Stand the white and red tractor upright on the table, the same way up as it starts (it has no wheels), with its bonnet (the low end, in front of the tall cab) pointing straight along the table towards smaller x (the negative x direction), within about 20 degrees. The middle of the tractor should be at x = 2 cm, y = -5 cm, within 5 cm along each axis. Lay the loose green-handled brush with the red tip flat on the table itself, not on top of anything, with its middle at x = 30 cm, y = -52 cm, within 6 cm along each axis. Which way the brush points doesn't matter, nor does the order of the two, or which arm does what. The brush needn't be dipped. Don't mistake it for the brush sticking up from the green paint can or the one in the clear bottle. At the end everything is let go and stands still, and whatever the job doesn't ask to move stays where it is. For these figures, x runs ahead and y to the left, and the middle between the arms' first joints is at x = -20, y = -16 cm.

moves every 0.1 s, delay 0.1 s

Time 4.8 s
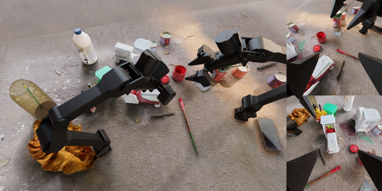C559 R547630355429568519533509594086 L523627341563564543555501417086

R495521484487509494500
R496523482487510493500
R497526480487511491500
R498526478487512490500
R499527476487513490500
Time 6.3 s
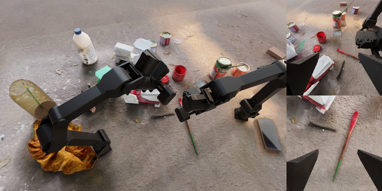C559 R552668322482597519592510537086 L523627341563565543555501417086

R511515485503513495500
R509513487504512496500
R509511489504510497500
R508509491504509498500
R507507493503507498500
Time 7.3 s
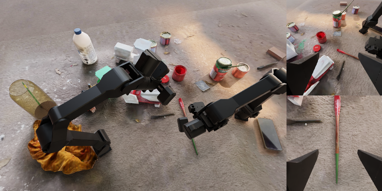C559 R559675315495595530599501514086 L523627341563565543555501417086

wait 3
L500501502500500501500
L499505505501502505500
L498509509502504511500
L497515513502506517500
L495518517501508520500
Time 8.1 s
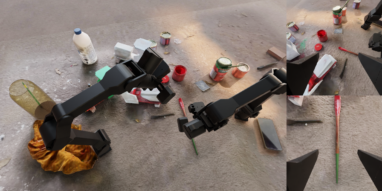C559 R559675315495595530599501514086 L522630344557572541550509414086

L492522519500511523500
L490523520499513524500
L489524519498515525500
L487525519496516524500
L484525517494517523500
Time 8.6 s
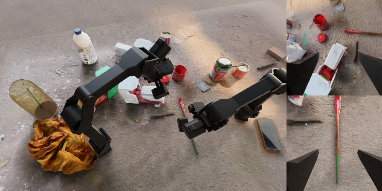C559 R559675315495595530599501514086 L518641353534589529525521406086

L484524515492517521500
L484521513492516518500
L486518511491515515500
L487514509492512512500
L490511505494509508500
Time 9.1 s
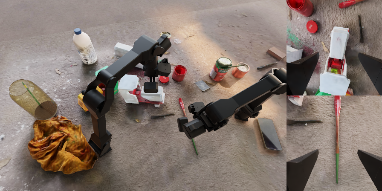C559 R559675315495595530599501514086 L510651360510599509492510401086

L494506503496506504500
L498503502498503502500
hold
hold
hold
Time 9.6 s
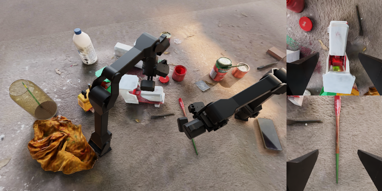C559 R559675315495595530599501514086 L508653361505600504485505401086

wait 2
R500505501500500500460 L499506500
R500509502500499499460 L499512500499500501500
R501511504500500499467 L498515501
R500509503500500500489 L499512501
R500510502500500500509 L498513500499500502500
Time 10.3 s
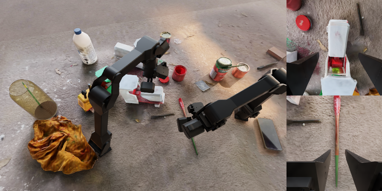C559 R559679316496595531599500513043 L508658361504600503485503401086

R500510503 L498513500
R499511503 L498515500498501502500
R499509503 L499513500
R500509502 L498512500
R500510503501499499500 L499514500499500501500
